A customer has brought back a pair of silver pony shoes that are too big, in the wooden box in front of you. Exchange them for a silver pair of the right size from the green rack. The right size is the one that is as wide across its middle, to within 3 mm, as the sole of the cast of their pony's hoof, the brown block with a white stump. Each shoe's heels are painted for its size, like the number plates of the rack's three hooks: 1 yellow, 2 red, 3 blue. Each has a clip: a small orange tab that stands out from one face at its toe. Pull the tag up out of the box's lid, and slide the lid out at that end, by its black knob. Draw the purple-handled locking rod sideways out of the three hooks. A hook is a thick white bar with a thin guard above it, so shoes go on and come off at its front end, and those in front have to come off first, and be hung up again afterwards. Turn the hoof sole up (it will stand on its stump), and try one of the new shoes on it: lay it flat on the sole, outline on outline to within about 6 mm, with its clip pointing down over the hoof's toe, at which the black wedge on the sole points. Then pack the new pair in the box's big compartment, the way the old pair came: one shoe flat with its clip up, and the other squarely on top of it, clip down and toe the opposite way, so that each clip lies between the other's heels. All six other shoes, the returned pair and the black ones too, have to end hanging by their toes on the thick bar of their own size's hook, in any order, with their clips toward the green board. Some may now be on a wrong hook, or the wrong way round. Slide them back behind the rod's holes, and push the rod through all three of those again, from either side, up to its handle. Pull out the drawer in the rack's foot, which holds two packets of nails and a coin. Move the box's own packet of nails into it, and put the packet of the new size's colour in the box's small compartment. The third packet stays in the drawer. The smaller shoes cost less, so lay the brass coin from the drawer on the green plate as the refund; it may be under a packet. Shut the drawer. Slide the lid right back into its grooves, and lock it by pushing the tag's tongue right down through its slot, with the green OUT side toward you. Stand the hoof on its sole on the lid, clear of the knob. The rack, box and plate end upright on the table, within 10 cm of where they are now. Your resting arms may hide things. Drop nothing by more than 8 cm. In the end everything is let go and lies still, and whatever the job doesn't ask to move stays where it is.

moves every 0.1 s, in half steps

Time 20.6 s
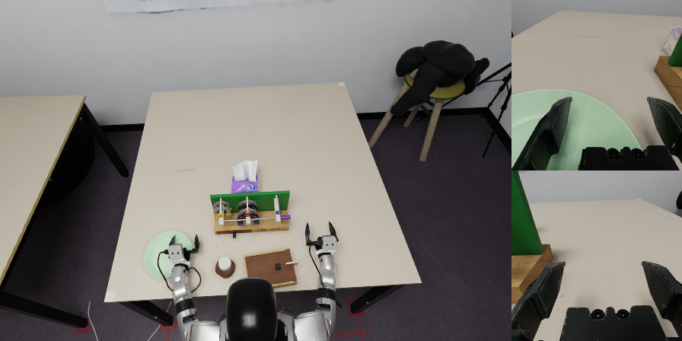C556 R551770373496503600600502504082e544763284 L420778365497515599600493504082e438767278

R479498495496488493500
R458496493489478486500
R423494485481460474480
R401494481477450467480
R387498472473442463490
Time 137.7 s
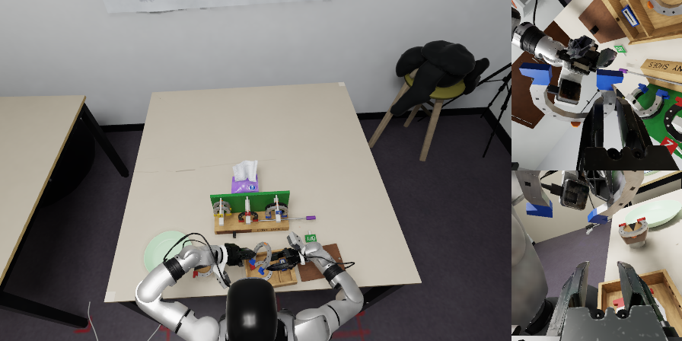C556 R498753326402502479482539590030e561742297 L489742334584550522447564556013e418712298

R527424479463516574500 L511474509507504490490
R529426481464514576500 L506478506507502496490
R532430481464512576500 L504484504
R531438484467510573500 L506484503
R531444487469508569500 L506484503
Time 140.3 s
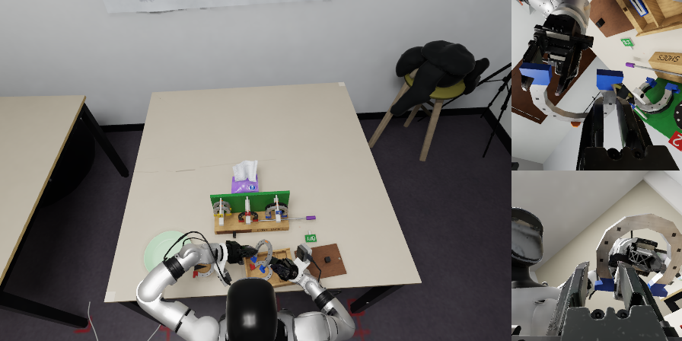C556 R499729322430429506457549576030e556756282 L490739335585547522450563559013e419712298

R494494500
hold
hold
hold
hold
R499498501500500500470
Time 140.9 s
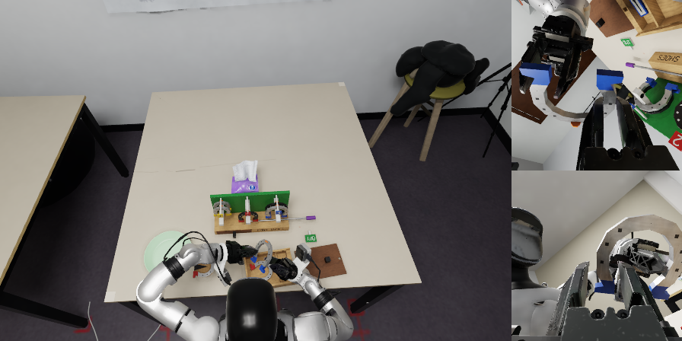C556 R498728322430429506457549576023e555757282 L490739335585547522450563559013e419712298

R500498500500500500470
R500498500500500500485
R500500500500500500489
R500500500500500500489
R500500500500500500489
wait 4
L500500500500500500514
L500500500500500500511
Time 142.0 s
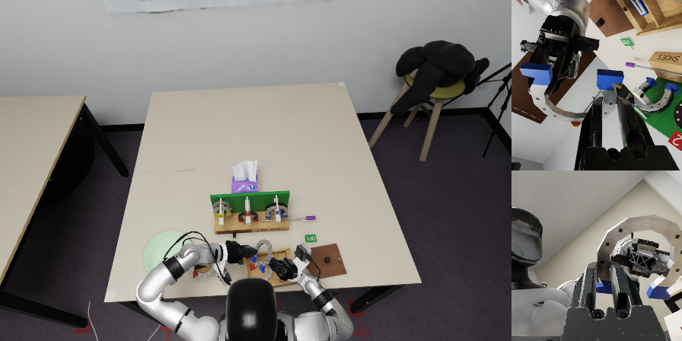C556 R498728322430429506457549576013e555757282 L490739335585547522450563559018e419712298

L500500500500500500508
hold
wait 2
L486494497
L473486492
L459480489
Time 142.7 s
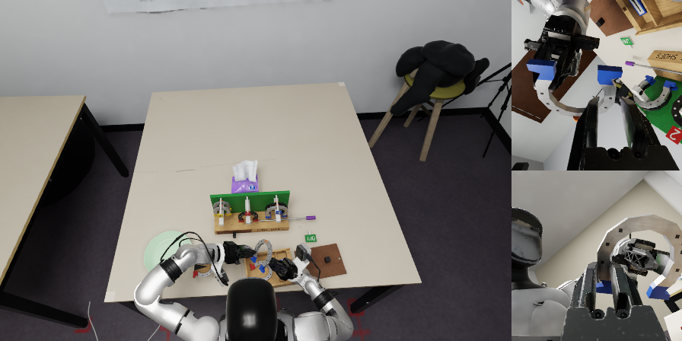C556 R498728322430429506457549576013e555757282 L487738334586547522450563559022e418712296

L458480488
R498508510502512493490 L472488491
R497518520503524483490 L487496495
R496530534506542472490 L496502501
R498536544508554465490 L496502504
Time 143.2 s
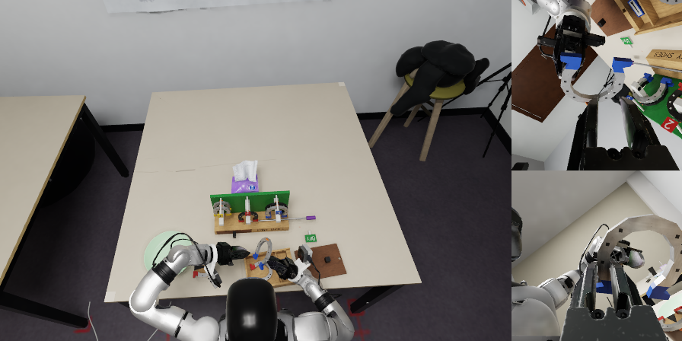C556 R498733326424438518476552582013e555757280 L483735333586547521451564559022e416711292

R500540552509562461490 L496502504
R500538555509564458490 L497502503
R502538557509564458490 L497502503
R503538555509564458490e478518477
R506538555509566458490e472520480
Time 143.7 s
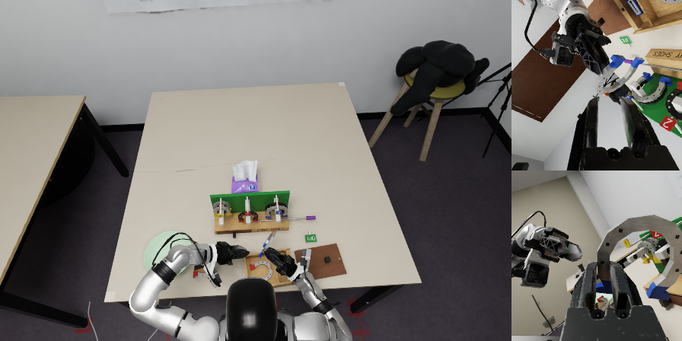C556 R497743338424462553533548582013e553759275 L483735333586547522450563559022e416711292

R507538554508566456490
R509538553510564455490
R506540550508562456490
R507540548508564456490
R507542548508564456490
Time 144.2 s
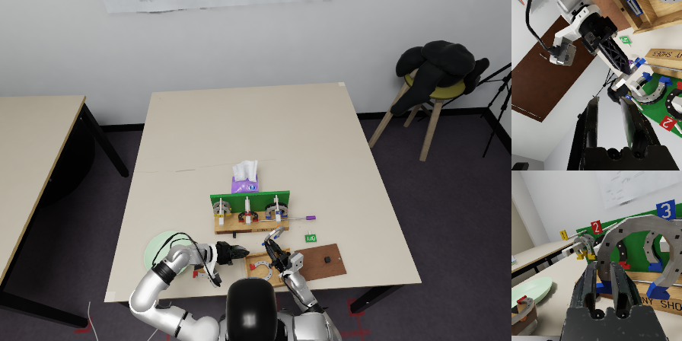C556 R499752350449480584580525554013e545763274 L483735333585547522450563559022e416711292

R509540547507564455490
R509542547507562455490
R508536540505558456490
R506530536505552459490
R502520523504538469490
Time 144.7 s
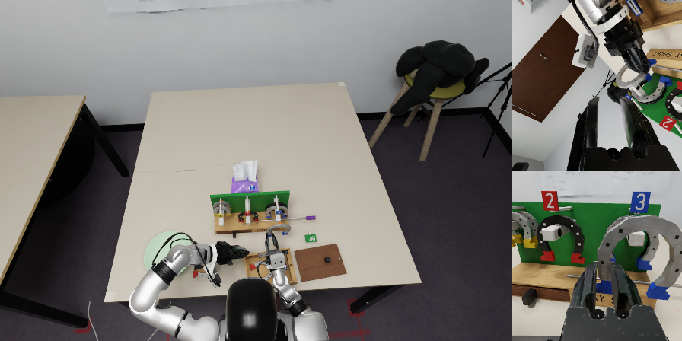C556 R502760360486487598599495514013e535766278 L483735333585547522450563559022e416711292

R500512514503526477490
R497506506502512487490
R493500501502504496490
R492496497
R490494498
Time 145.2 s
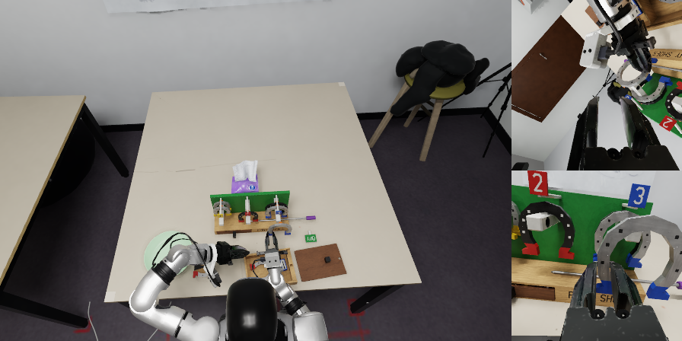C556 R503762362494488599599488505013e533767279 L483735333585547522450563559022e416711292

R490494498
R490494498
R493496498
R496496498
R497498500
